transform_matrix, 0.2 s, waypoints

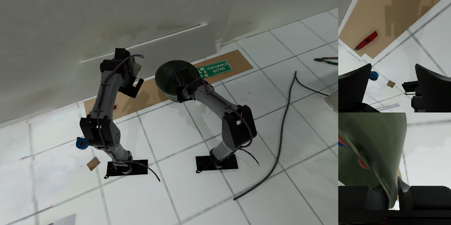R 342 -54 138, 46 5 -89, -88 -11 -46, 13. L 324 213 215, 32 4 -95, -41 -89 -18, 87. Camera -173 11 945, 46 -1 -89, -6 -100 -2
right matrix: 0.119 -0.881 0.459 0.342 -0.993 -0.107 0.052 -0.054 0.003 -0.462 -0.887 0.138; gripper: 0.013
left matrix: 0.854 -0.408 0.324 0.324 -0.445 -0.895 0.044 0.213 0.271 -0.181 -0.945 0.215; gripper: 0.087

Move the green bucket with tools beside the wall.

right matrix: 0.120 -0.863 0.491 0.349 -0.993 -0.108 0.053 -0.054 0.008 -0.493 -0.870 0.165; gripper: 0.000
left matrix: 0.854 -0.408 0.323 0.324 -0.445 -0.895 0.044 0.213 0.271 -0.181 -0.945 0.215
